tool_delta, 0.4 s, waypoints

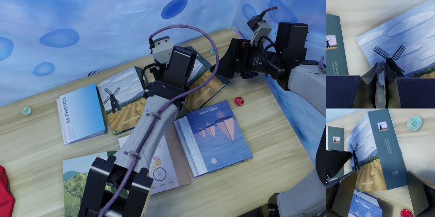R 169 690 357, -66 56 50, 75 58 33, 82. L 12 731 329, -9 75 66, 95 -13 27, 7. Camera 762, -1 95 32, 100 1 0

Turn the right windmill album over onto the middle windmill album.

R504497497501499498499 L500494483501498500501
